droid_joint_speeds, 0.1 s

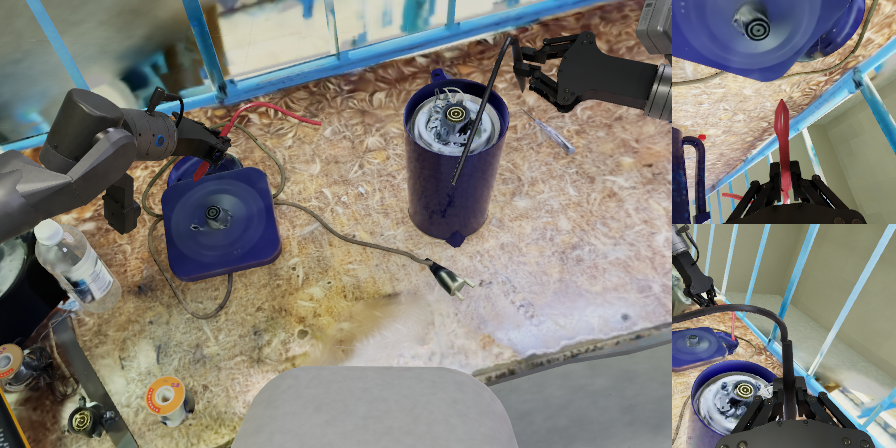R joints 99 55 -103 -71 80 -17 48, 578 -124 303, 37 93 -6, 87 -32 37, 11. L joints -127 61 120 -96 89 -50 6, 557 261 186, 62 -24 -75, 55 81 20, 10. Camera -4 -9 845, 54 13 -83, 9 -99 -9

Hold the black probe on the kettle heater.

[-0.04, -0.13, 0.05, 0.07, 0.19, 0.07, 0.00, 1.00, -0.02, 0.00, 0.00, 0.00, 0.01, -0.02, 0.01, 1.00]
